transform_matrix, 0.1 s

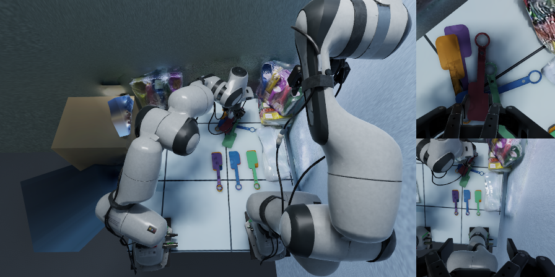R 271 -321 614, 0 0 -100, 0 -100 0, 90. L 565 -166 68, 1 1 -100, -62 -79 -2, 36. Camera -171 4 1183, 48 -2 -88, -7 -100 -1
right matrix: 1.000 0.003 -0.003 0.271 0.003 -1.000 0.004 -0.321 -0.003 -0.004 -1.000 0.614; gripper: 0.090
left matrix: 0.786 -0.618 0.013 0.565 -0.618 -0.786 0.012 -0.166 0.003 -0.017 -1.000 0.068; gripper: 0.036

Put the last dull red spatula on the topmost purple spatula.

right matrix: 1.000 0.002 -0.003 0.271 0.002 -1.000 0.003 -0.320 -0.003 -0.003 -1.000 0.614
left matrix: 0.754 -0.656 -0.003 0.575 -0.656 -0.754 0.009 -0.173 -0.008 -0.004 -1.000 0.071; gripper: 0.035
